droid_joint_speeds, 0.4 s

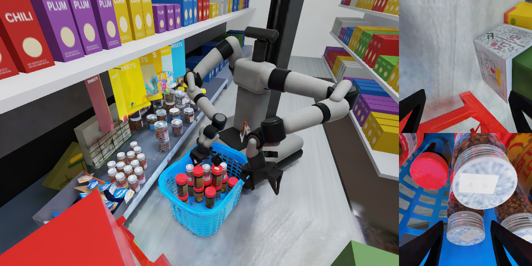R joints -58 4 -91 -94 -31 71 -78, 370 49 69, 10 -26 -96, 94 35 1, 51. L joints -18 92 -10 -120 -27 -60 -92, 341 422 210, -5 47 -88, -22 86 47, 89. Camera 781 687 761, -45 -69 -56, -84 55 0

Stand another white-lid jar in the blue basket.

[-0.07, -0.11, 0.05, 0.04, 0.06, 0.12, -0.16, 0.42, 0.00, 0.00, 0.00, 0.00, 0.00, 0.00, 0.00, 0.01]
